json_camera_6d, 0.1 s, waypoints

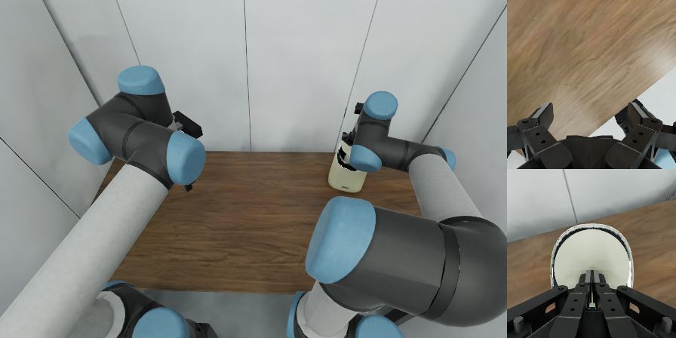R 361 -76 937, 16 29 94, 95 22 -22, 1. L -200 27 712, 3 66 75, 71 51 -48, 85. Camera 859, -2 -65 -76
{"right": {"position": [0.361, -0.076, 0.937], "rotation": [0.275, -0.932, 0.238, 0.949, 0.222, -0.224], "gripper": 0.001}, "left": {"position": [-0.200, 0.027, 0.712], "rotation": [0.698, -0.553, 0.454, 0.715, 0.511, -0.477], "gripper": 0.085}}

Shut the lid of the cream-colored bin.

{"right": {"position": [0.358, -0.045, 0.957], "rotation": [0.282, -0.929, 0.239, 0.946, 0.229, -0.228], "gripper": 0.000}, "left": {"position": [-0.200, 0.027, 0.712], "rotation": [0.698, -0.553, 0.454, 0.715, 0.511, -0.477], "gripper": 0.085}}
